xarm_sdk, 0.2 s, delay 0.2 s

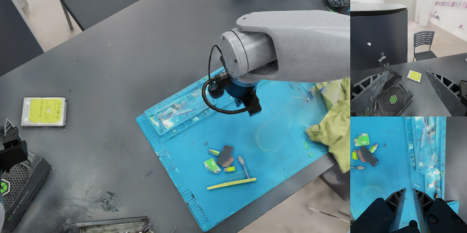R 370 -270 43, 0 -1 -100, 100 -10 0, 14. L 458 193 274, 80 -13 -58, -15 -99 2, 83. Camera 137 16 958, 27 -15 -95, -49 -87 0
right.set_servo_cartesian([370.4, -269.7, 43.2, 179.9, 0.6, 84.5])
right.set_gripper_position(141)
left.set_servo_cartesian([457.9, 193.2, 273.7, 177.8, -54.6, -6.6])
left.set_gripper_position(850)

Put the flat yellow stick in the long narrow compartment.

right.set_servo_cartesian([324.0, -238.9, 43.7, 180.0, 0.0, 81.1])
right.set_gripper_position(136)
left.set_gripper_position(844)
